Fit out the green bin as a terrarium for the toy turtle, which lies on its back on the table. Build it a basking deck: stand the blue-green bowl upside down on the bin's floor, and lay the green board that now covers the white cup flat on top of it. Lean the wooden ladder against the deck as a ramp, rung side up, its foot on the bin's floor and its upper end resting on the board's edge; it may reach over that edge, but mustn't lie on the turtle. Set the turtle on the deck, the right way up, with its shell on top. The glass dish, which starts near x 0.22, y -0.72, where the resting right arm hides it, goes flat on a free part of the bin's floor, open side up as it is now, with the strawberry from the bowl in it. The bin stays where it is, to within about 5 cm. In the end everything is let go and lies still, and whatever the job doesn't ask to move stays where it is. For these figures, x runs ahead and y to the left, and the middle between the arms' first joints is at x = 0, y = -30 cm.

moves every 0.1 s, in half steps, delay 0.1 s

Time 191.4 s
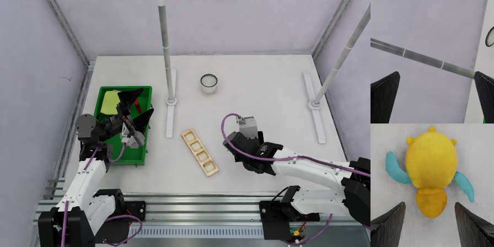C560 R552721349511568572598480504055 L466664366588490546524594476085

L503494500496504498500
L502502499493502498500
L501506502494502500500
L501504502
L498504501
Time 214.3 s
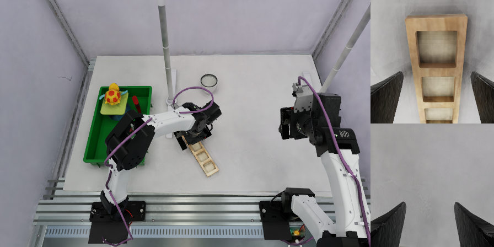C560 R580688355486570570598501518054 L500734363485594530588499548077

hold
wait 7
L500498497499500498490
L502498499499500498490
L500498500500500500487
L500498500500500500493
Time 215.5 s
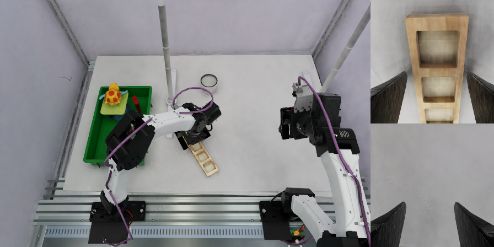C560 R580688355486570570598501518054 L500734363485594530588499548067

L500498500500500500490
L500498500500500500494
L500498500500500500490
L500498500500500500493
L501494502500500500479
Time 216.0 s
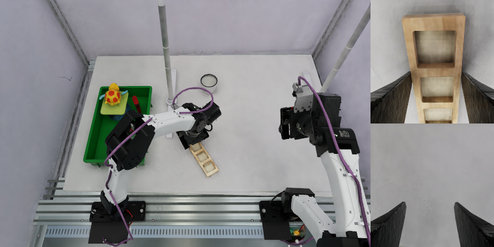C560 R580688355486570570598501518054 L500734363485594530588499548055

L501492502500500500480
L495476504500500500481
L491460505
L470434511502506499490
L454410517504510499490
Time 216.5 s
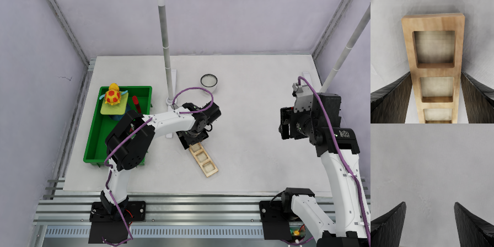C560 R580688355486570570598501518054 L499734362484594529588501548054

L421386532510516496490
L394376540514522498490
L363386541518528503490
L346400537518534508490
L336416538522538513490
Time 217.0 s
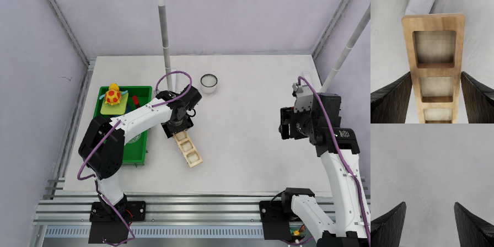C560 R580688355486570570598501518054 L485718367488593535590495544054

L340420545525542513490
L342426551532546512490
L348430557535548512490
L347440560542550511490
L350448563546550513490
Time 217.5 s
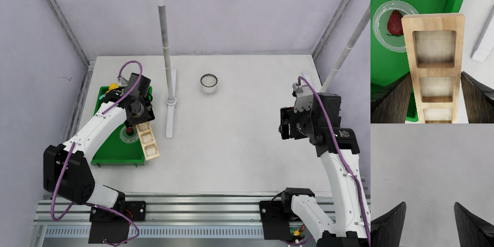C560 R580688355486570570598501518054 L448703373489587548596497528054

L362460561552550513490
L373464561554552513490
L401472558552548513490
L422476553549544513490
L455492543539538511490
